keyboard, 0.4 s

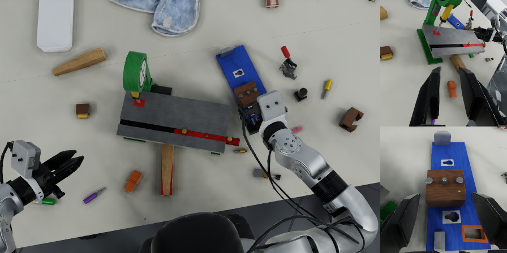R 151 887 295, -33 50 80, 93 2 37, 62. L -229 765 139, 67 41 62, 74 -43 -51, 21. Camera 926, 0 97 26, 100 0 0

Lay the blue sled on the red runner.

R> a4 f6 w9
